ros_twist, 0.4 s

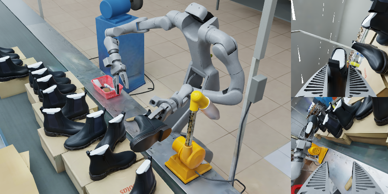R 423 -146 230, 25 79 -56, 46 -60 -65, 74. L 522 284 308, 90 39 17, 27 -23 -93, 58. Camera 1226 1317 1312, -46 -69 -56, -83 55 0

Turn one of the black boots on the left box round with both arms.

right_twist: {linear: {x: 0.065, y: 0.243, z: 0.074}, angular: {x: 0.17, y: 0.06, z: 0.17}}
right_gripper: {position: 0.075}
left_twist: {linear: {x: -0.001, y: 0.001, z: 0.001}, angular: {x: 0.01, y: -0.01, z: 0.01}}
left_gripper: {position: 0.017}
